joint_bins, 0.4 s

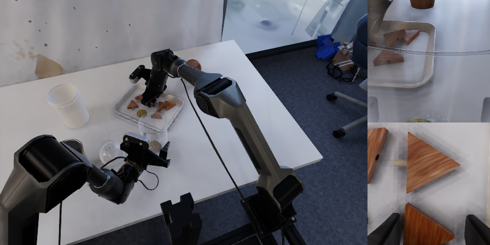R joints 11 146 -125 11 61 -31, 516 -84 17, 17 21 -96, 70 -71 -3, 49. L joints -59 123 -38 -15 -63 0, 300 -45 53, 71 -62 -34, -65 -76 0, 82. Camera -119 -6 718, 56 -19 -81, -31 -95 0

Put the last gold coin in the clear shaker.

128 125 124 127 135 130 126 128 128 128 128 128 128 184
